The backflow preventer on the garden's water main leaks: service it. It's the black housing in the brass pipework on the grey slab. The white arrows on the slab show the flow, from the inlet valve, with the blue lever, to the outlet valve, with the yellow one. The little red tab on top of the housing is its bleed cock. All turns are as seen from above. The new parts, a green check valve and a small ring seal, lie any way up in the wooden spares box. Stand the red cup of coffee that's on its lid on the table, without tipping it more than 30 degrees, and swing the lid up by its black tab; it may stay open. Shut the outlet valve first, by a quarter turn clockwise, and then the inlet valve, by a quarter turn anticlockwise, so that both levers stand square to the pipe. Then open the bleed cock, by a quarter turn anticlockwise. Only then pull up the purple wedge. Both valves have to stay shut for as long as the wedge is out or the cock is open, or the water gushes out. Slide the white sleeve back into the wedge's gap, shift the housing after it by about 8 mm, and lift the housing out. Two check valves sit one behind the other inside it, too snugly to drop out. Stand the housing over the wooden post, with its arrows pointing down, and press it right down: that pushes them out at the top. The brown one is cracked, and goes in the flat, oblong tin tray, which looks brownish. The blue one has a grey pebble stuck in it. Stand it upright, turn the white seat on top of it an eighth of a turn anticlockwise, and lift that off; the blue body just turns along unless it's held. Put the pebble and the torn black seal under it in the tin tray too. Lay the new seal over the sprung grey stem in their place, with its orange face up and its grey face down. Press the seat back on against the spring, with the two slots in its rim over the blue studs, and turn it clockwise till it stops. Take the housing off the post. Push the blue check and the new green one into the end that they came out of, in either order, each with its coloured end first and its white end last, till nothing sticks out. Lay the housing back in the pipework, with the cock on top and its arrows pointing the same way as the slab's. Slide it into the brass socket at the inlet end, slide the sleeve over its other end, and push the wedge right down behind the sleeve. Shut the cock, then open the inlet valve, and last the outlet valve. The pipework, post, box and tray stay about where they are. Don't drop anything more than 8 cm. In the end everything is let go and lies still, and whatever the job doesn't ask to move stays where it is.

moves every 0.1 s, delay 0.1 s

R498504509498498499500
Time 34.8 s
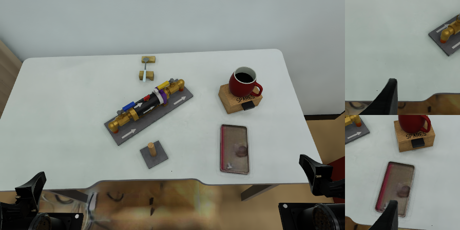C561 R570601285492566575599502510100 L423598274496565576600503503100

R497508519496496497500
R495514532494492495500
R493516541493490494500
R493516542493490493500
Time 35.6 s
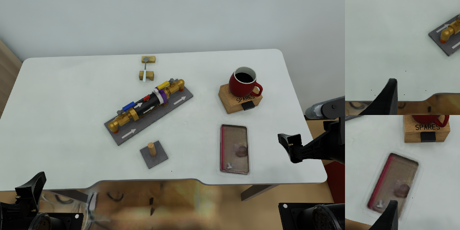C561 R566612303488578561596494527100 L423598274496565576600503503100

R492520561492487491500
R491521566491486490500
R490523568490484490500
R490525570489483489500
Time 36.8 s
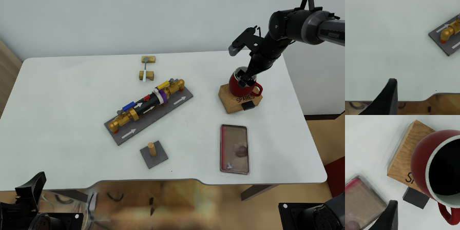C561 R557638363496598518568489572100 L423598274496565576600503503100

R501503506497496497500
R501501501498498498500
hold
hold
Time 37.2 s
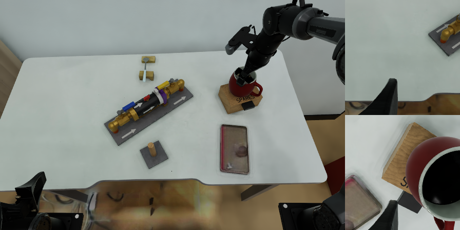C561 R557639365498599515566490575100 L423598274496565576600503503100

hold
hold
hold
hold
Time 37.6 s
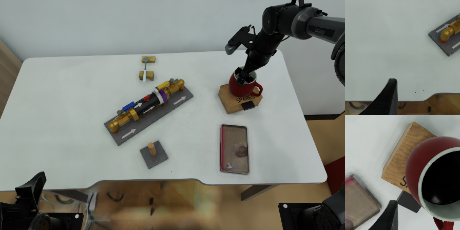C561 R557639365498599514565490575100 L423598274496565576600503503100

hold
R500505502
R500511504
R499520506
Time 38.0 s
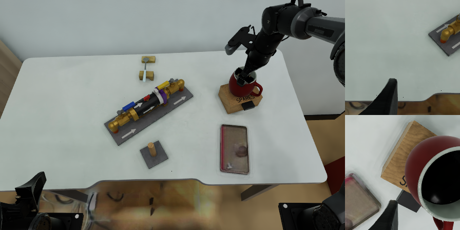C561 R557640365499599514565491575100 L423598274496565576600503503100

R499527509502500500500
R498528510
R499527509
R499526506
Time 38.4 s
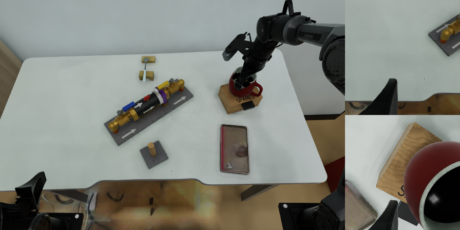C561 R557648367499599514564490576100 L423598274496565576600503503100

R499526504
R500521503
R500517502
R500510501
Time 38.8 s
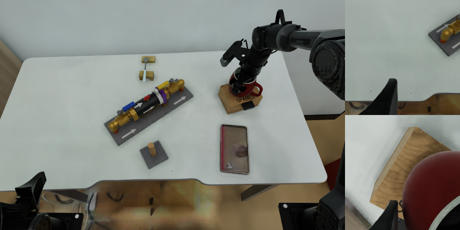C561 R557655369499599514564490576100 L423598274496565576600503503100

R500505501
R500502500
hold
hold
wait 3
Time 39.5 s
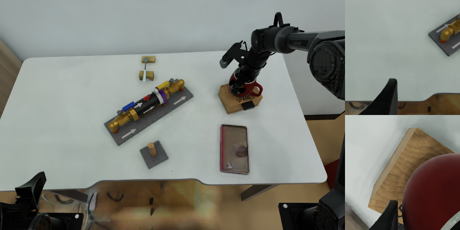C561 R557657369499599514564490576100 L423598274496565576600503503100

hold
R500500500500500500460
R500500500500500500460
R500500500500500500460
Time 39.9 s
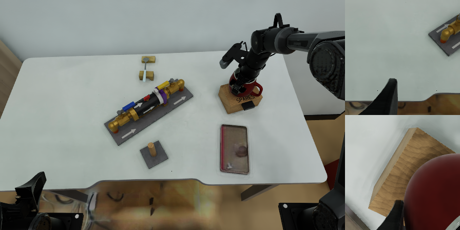C561 R556657369499599515565490576091 L423598274496565576600503503100

R500500500500500500460
R500496500500500500460
R500492500
R500482500
R501471499
R506465498500503500490
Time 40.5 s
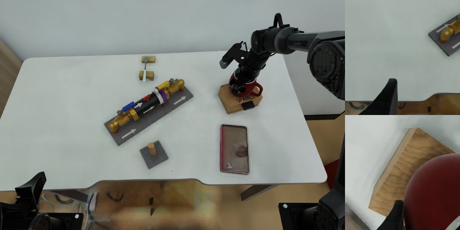C561 R557657368499599514565490576091 L423598274496565576600503503100

R512460498502506501490
R527467495504514501490
R541474490504521501490
R553482486504527501490
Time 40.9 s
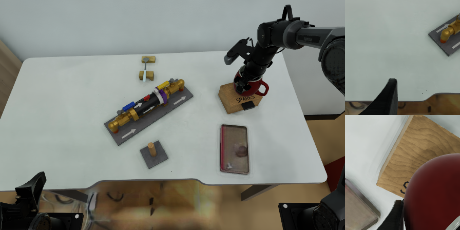C561 R560650364500599511570492571091 L423598274496565576600503503100

R558485485504529500490
R558485486505529500490
R557484487505528500490
R555490488506527500490
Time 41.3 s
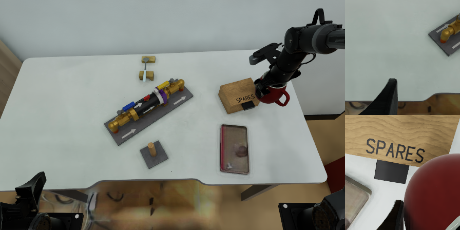C561 R578650356504599509589492546091 L423598274496565576600503503100

R554497488506526499490
R548509490505524499490
R543517492505521499490
R530526499504514499490
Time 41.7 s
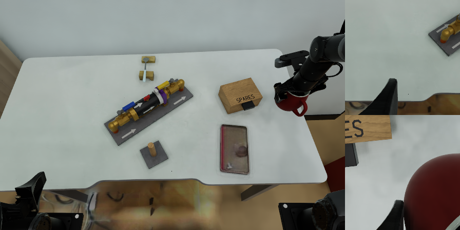C561 R593653350508599509598491519091 L423598274496565576600503503100

R519534503504508499490
R510534506503504499490
R506531507504502500490
R505521508504501500490
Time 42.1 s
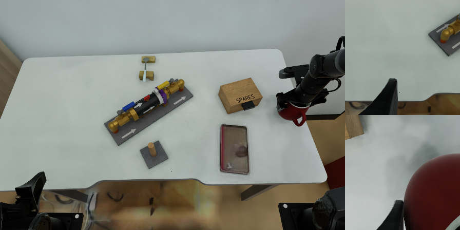C561 R598666348509599509599490509091 L423598274496565576600503503100

R506513508504501499490
R506508508503501499490
R506506508503501499490
R505504508
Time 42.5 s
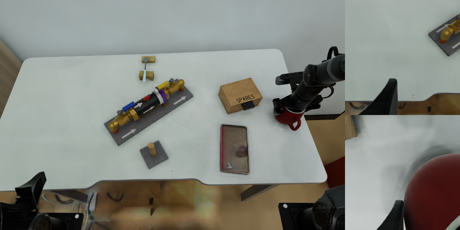C561 R598673348509599509599490509091 L423598274496565576600503503100

R505501509503500499490
R505501508
R504501506
R504500505
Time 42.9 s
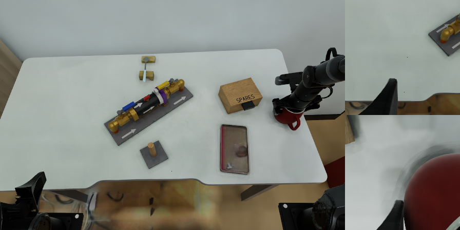C561 R599673349509599511599490509091 L423598274496565576600503503100

R504500504
R504500504
R504500504
R504500504
R504500504
R504500504
R503500503
R503500503
R502500502
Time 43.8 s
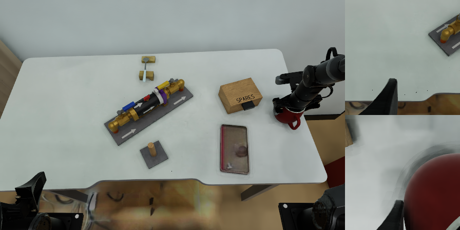C561 R599673349510599511599490509091 L423598274496565576600503503100

R502500502
R502500502
R501500501501500500514
R501500500500500500510
R501497500500500500509
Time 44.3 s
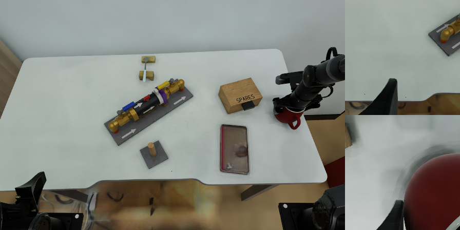C561 R599673350510599512599489508095 L423598274496565576600503503100

R500494498
R498481495
R496468493
R493456490
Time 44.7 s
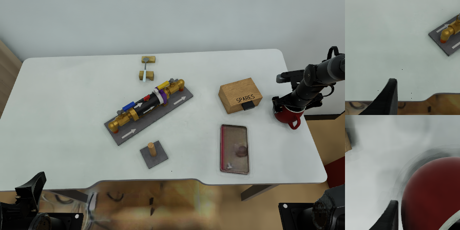C561 R600671351510599513599489509099 L423598274496565576600503503100

R489452486496500501500
R472457488494497502500
R456462492493494503500
R436475498492490505500
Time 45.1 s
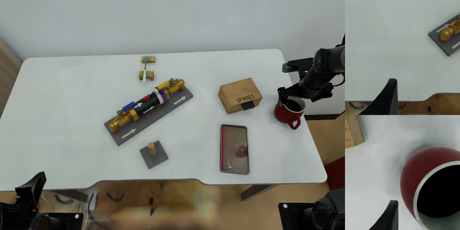C561 R597657349510599512599489510099 L423598274496565576600503503100

R425484504492488506500
R423499505492488506500
R426511504492488505500
R446519499492492504500
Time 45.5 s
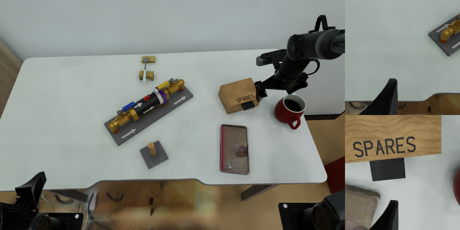C561 R575652352505600507597494524099 L423598274496565576600503503100

R465520496494496503500
R483513495495499502500
R492506495497501501500
R494501496
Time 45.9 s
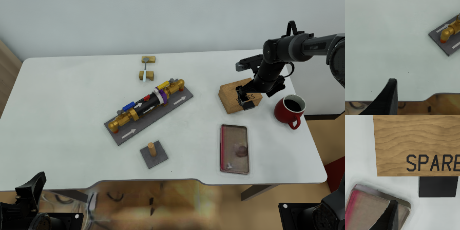C561 R564658353502600502595497531099 L423598274496565576600503503100

R495499496
R496499496
R496499495
R496499495
R496499495
R496499495
R496499495
R496499496
R496499496
R496499496
R497499497
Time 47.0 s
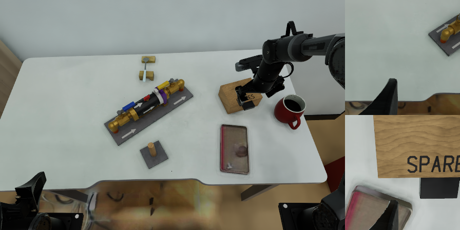C561 R564658353502600502596498530099 L423598274496565576600503503100

R499499498
hold
hold
hold
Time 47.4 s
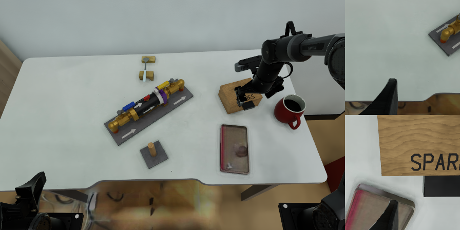C561 R563658352502600501596498529099 L423598274496565576600503503100

R500499499500500500460
R500499500500500500460
R500504499500500500472
R500510499500500500491
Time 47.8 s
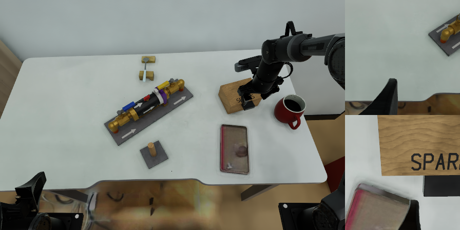C561 R563658352502600501596498529064 L423598274496565576600503503100

R500518499
R500526497
R499530498
R499531498
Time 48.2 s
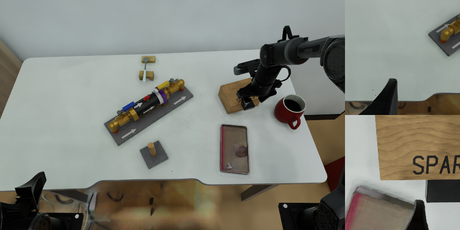C561 R563663351501600500596499529059 L423598274496565576600503503100

R499526499
R500521498
R500513499
R500508499
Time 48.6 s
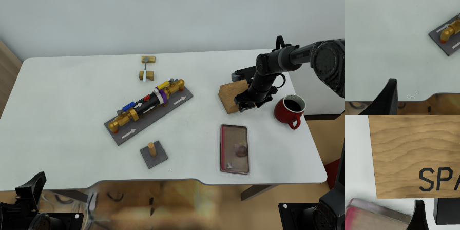C561 R563670351501600500596499528059 L423598274496565576600503503100

R501505499
R501504499
R501503499
R501503499
R501503499
R501504498
R501503499
R501503498
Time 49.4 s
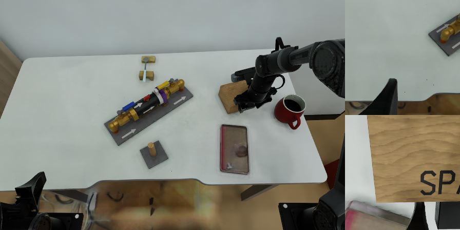C561 R562671351501600500596499528059 L423598274496565576600503503100

R501503499
R501503499
R501503499
R501503499
R501502499
R501502499
R501503499
R501503499
R501502499
R501502499
R501502499
R501503499
R501503499
R501502499
R501502499
R501502499
R501502499
R501502499499499500495
R501502499500499500495
R501501499500499500495
R500501499500499500495
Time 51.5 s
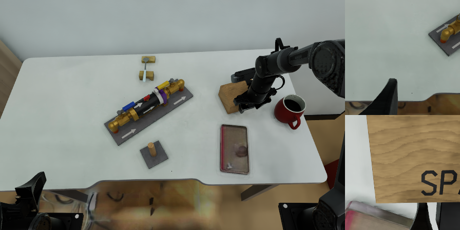C561 R562671351501600500596499528055 L423598274496565576600503503100

R500501500500499500495
R501501500500499500495
R501501500500499500495
R501501499500499500495
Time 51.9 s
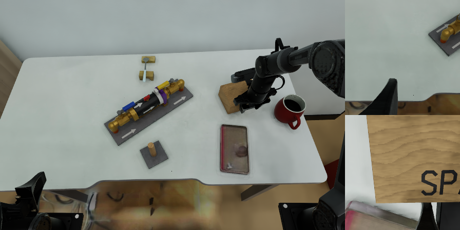C561 R562671351501600500596499528048 L423598274496565576600503503100

R500501499500499500495
R500501500500499500495
R501501500500499500495
R501501500500499500495
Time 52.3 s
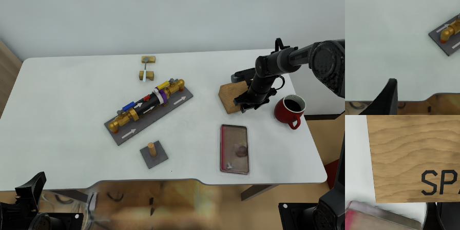C561 R562671351501600500596499528041 L423598274496565576600503503100

R501501500500499500495
R500501500500499500495
R500501500500499500495
R500501500500499500509
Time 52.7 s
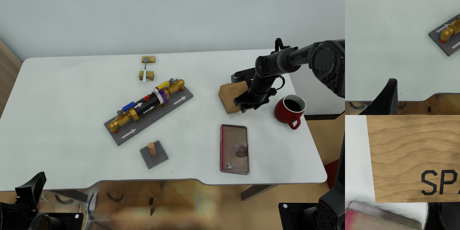C561 R563671351501600500596499528040 L423598274496565576600503503100

hold
hold
hold
hold
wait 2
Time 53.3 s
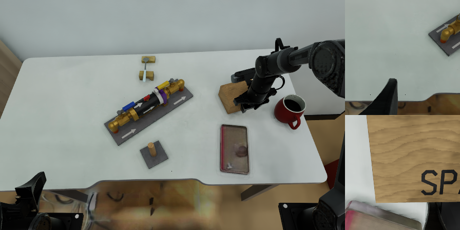C561 R563671351501600500596499529040 L423598274496565576600503503100

hold
hold
hold
R499493502501500500500 L502487510498502500460
R499485505503500501500 L504475520495504499460
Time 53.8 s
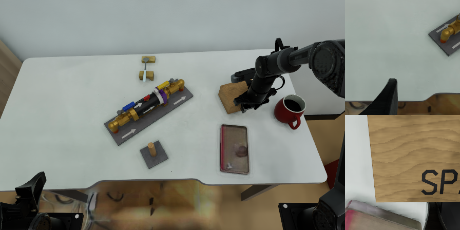C561 R563671351501600500596499529040 L423598274496565576600503503093

R498474510505500501500 L508460539494507499460
R497464516507500502500 L512451553494509499460
R495459522509501502500 L518455565494510499460
R494458527509501503500 L522462571494510499461
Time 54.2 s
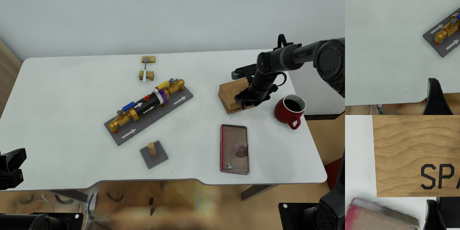C561 R562667353500600503595499530040 L425587286501573568600502496031

R492460533510502503500 L528474574494510499477
R491461538511501503500 L532483574494509499495
R490466542511502503500 L534493573495508500500
R489469545512502503500 L536500572495508501500
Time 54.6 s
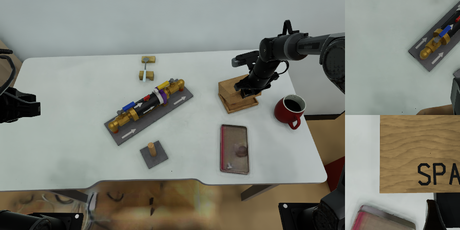C561 R560658360498600510595499531040 L434580309509580560599500485000

R488475546512502504500 L539509570496507501500
R488482545511502504500 L542514567496507501500
R488489543510502503500 L544522563496507501500
R488495541509502503500 L546526559496507501500
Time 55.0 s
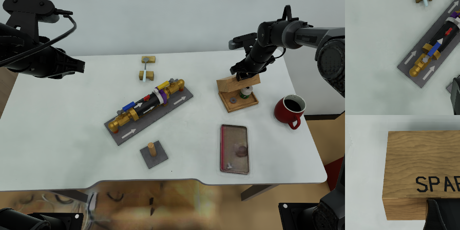C561 R556652374495598521595498531040 L446586331512585551597500477000

R489499539508502503500 L547533554497507501500
R489503538508502503500 L549537550497507501500
R491506533507502503500 L549542545497507501500
R492507527506502503500 L549545541497507501500
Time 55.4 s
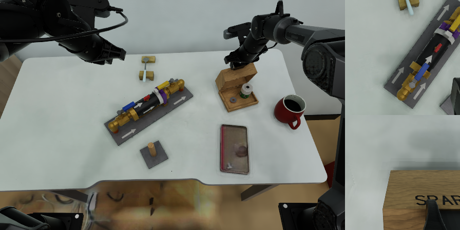C561 R552651387493595530595497531040 L460599347514589543595500469000

R495506516503502502500 L549549536497507501500
R498504507 L549551532498506501500
R500502501 L548554526498506501500
L548556522498506501500
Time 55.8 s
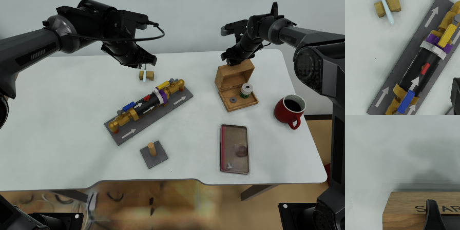C561 R551653392491593534595497531040 L475618358515592536593499463000

L546559517498506502500
L544560513498506502500
L534550509499505501500
L524539506500504500500
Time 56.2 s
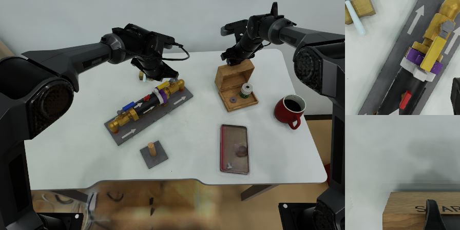C561 R551653393491593535595497531040 L488639362514594530590500457000

L514519506
L509505506503501498500
L508496505503501498500
L507494504503501499500
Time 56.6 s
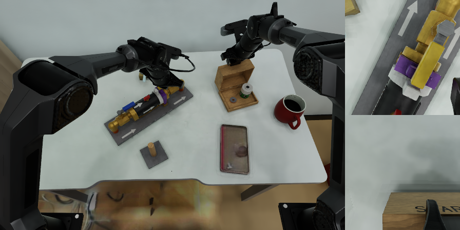C561 R551653393491593535595498531040 L491648363514595528589500455000

L506495503
L506495503
L506495503
L506495503
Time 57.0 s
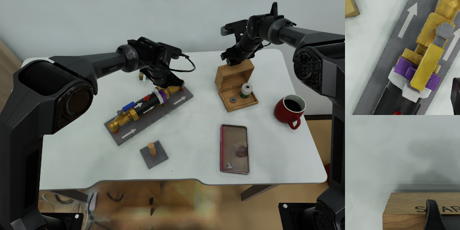C561 R551653393491593535595498530040 L491648363514595529589500455000

L506495503
L505496502
L503498501
hold
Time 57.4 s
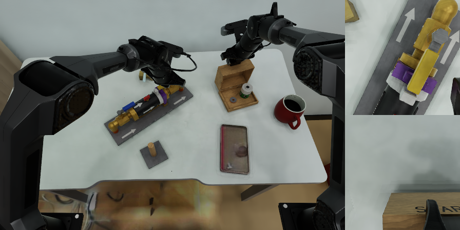C561 R551653393491593535595498530040 L492647363515594530589500455000

hold
hold
R500500500500500500520 L501504501
R500500500500500500520 L501508501
R500496500500500500512 L501518501
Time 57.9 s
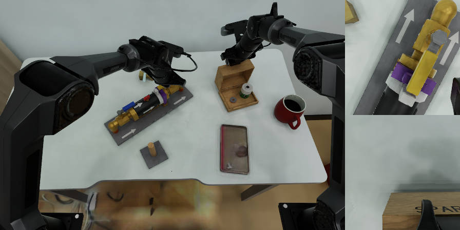C561 R551653393491594534596498529053 L492647364515594531589500455000

R500493500 L501526501
R500480499 L500526501
R500466499 L499523500
R505463490499498499500 L494514503
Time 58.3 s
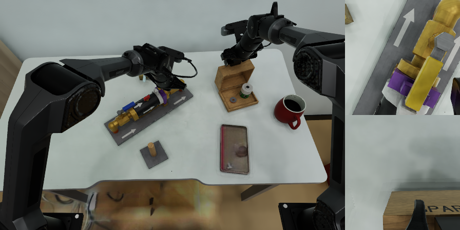C561 R551653391491594532596499529059 L493654364515594531589500455000

R509461484498497498500 L490507507
R515470475497495497500 L483503513
R519481465494494496500 L479501517
R522489459492493496500 L477501520
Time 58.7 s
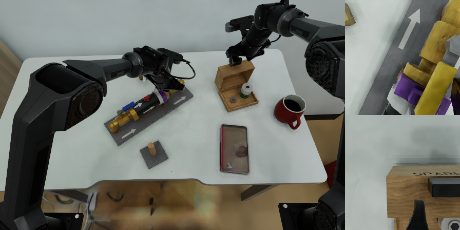C561 R554645384493597525595499531059 L491656366515594531589501454000

R522490458492493496500 L476501522
R518489468494494496500 L478501529
R514489477497495497500 L480500533
R508489490500496498500 L489498533
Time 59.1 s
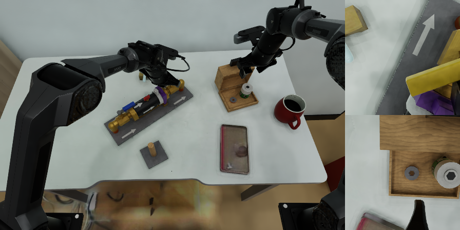C561 R560645369495599512593500536059 L487657372515594529588500453000

R505490498502497499500 L499495530
R503490503503498499500 L505494523
R503490504504498499500 L510493516
R502490504504498499500 L508494510502501498500
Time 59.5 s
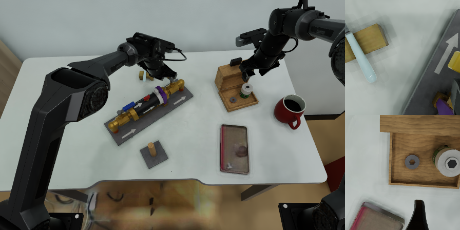C561 R561644367495599510593501537059 L485658380513595528589501455000

R502490505504498499500 L508493509504501497500
R502490506504498499500 L504492505505501497500
R502489506504498499500 L499492502505501497500
R502489506504498499500 L495482498505501497500
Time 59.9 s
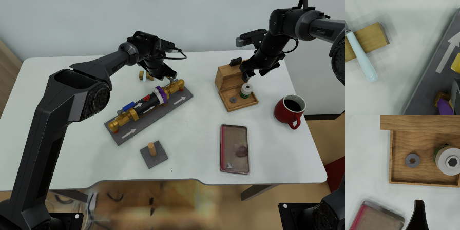C561 R561644366495599510593501537059 L485658380513595527589501455000

R502489506504498499500 L490471495503501498500
R502490506504498499500 L490467495
R502489506504498499500 L492470496
R502491505504499499500 L494483496
